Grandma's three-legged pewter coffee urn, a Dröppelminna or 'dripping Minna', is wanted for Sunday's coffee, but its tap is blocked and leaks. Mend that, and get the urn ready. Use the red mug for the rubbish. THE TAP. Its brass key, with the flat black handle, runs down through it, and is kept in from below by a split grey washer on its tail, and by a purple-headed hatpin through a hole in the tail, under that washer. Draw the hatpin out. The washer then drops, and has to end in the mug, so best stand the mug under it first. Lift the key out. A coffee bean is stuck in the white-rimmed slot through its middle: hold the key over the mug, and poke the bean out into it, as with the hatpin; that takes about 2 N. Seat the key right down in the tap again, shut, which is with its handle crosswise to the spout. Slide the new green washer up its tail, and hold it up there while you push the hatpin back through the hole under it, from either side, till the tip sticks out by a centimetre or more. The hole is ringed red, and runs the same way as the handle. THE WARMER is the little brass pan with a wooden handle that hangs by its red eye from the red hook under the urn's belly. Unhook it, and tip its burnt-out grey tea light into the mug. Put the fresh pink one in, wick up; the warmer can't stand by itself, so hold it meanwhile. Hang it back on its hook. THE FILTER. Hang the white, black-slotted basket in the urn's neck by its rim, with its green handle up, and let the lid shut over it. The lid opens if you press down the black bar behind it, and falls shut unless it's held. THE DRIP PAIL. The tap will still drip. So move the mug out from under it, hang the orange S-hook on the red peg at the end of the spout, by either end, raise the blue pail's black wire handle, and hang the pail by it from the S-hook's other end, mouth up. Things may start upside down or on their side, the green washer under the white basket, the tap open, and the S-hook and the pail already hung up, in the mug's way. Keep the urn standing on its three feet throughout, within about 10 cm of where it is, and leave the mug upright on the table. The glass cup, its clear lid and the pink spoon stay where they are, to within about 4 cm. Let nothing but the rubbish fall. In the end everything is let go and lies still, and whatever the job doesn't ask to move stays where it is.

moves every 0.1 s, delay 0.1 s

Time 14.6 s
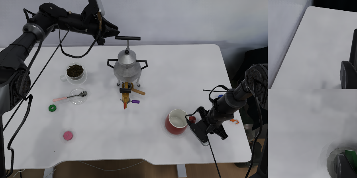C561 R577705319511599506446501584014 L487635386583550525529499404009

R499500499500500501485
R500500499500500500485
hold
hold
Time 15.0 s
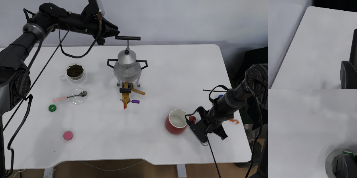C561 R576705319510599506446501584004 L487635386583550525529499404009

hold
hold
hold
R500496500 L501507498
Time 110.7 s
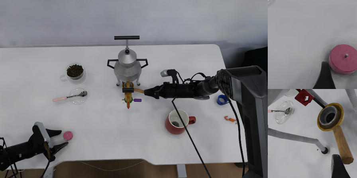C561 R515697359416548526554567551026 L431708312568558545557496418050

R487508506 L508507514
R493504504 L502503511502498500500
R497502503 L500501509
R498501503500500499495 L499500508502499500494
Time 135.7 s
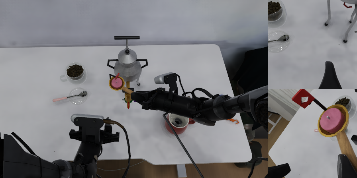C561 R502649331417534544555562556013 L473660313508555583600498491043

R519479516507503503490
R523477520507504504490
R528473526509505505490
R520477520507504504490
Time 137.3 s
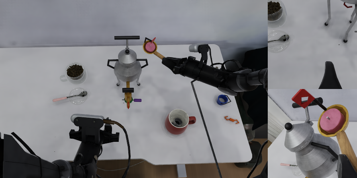C561 R530649364423527558561556555013 L473660313508555583600498491043

R514542505492499497490
R513542500492498497490
R512543496492497497490
R508528497494498498490
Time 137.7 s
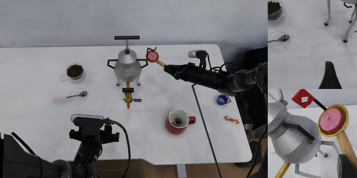C561 R533663365423534553562558552013 L473660313508555583600498491043

R506528494494498499490
R504531491494497499490
R504538488493496499490
R504527490495497499490
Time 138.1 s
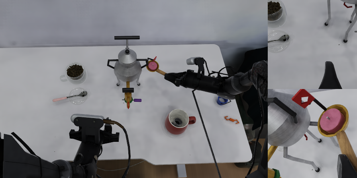C561 R535674363422540548562561550013 L473660313508555583600498491043

R500525488495495499490
R497528486495494499490
R495534482493493499490
R496525486495495500490
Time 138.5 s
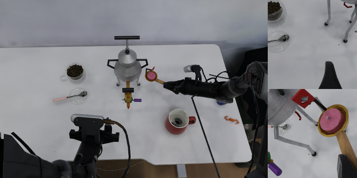C561 R534684358420544540560563550013 L473660313508555583600498491043

R492524485495495499490
R487526484494494499490
R483531481493492499490
R487524484494494499490
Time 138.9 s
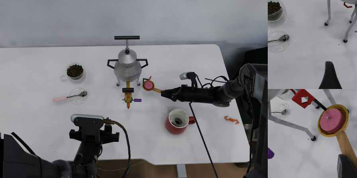C561 R532693353418547532557565550013 L473660313508555583600498491043

R485513495496497499490
R481503507
R478500512
R479500512
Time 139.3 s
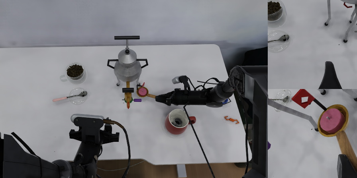C561 R526697352417549525554565553013 L473660313508555583600498491043

R484501511498503501490
R488501510498503501490
R490501508498503500490
R492501507498503500490
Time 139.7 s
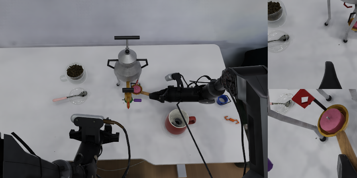C561 R520697355416548525554566553013 L473660313508555583600498491043

R493501507498503500490
R494501506498503500490
R494501506498503500490
R494501506498502501490
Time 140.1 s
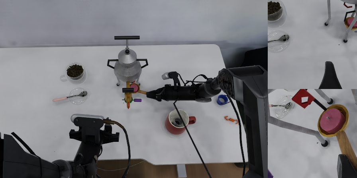C561 R517697356416549525554565553013 L473660313508555583600498491043

R497501505498502501490
R499501504498503500490
R500501502498502500490
hold
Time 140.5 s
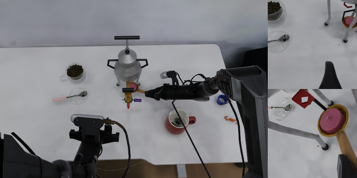C561 R516697357416549525554566552013 L473660313508555583600498491043

hold
hold
hold
hold
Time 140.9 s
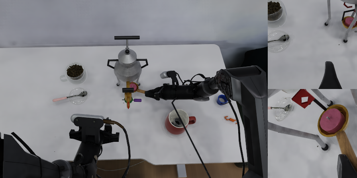C561 R516697357417549525555566551013 L473660313508555583600498491043

hold
hold
hold
hold
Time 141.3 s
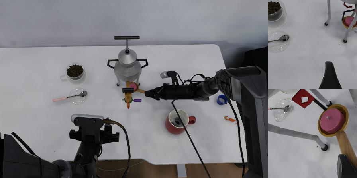C561 R516697357417549526555566551013 L473660313508555583600498491043

hold
R499499500
R497499500501500501490
R496499501
R496499501
R495499502
R494499503
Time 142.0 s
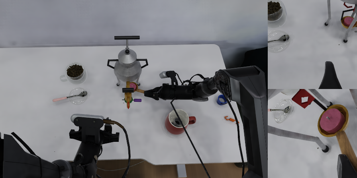C561 R515698358417549526555567550013 L473660313508555583600498491043

R493501504
R493502504
R493503504
R494503504
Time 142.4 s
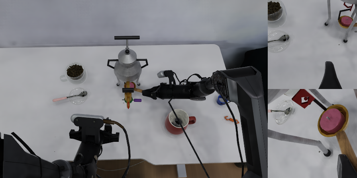C561 R513698359416548526554566551013 L473660313508555583600498491043

R494503504
R495503503
R497502502
R499502502
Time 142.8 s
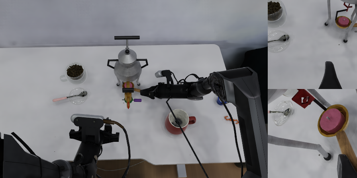C561 R511699360416548526554567551013 L473660313508555583600498491043

hold
hold
hold
hold
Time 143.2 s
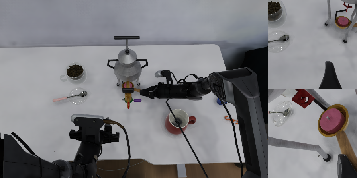C561 R511699360416548526555567551013 L473660313508555583600498491043

R500500500500500500521 L499498502500508500500
R500500500500500500521 L498496504501516499500
R500500500500500500515 L498495505502521498500
R501501499 L501494504501523497500
R511495495 L503494501501522497500
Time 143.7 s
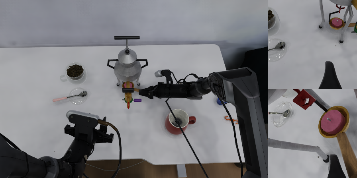C561 R511699360416548527555566551032 L471658315521553582597499475043

R522490491 L503494500501522497500
R530485488 L502495498501521497500
R534482488 L502494497501520497500
R538491489502499493500 L503493496501517498500
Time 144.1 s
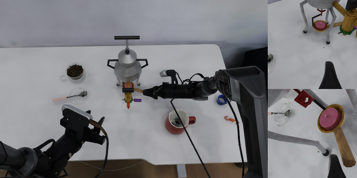C561 R516696359416548527555568549032 L470657315541552575588497453043

R542500490503498488500 L503493496502515498500
R545507490503498484500 L502494496502513498500
R534509492502499487500 L501497497501509499500
R535510492502499486500 L501495497501509498500
